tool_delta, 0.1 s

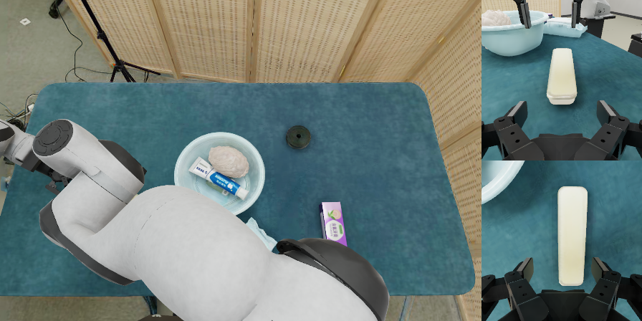R -300 736 203, 0 100 1, -41 1 -91, 72. L -435 803 243, 83 41 -37, -41 0 -91, 85. Camera 856, 0 93 36, 100 0 0

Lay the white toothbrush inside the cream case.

R500500500500500500501 L500500500
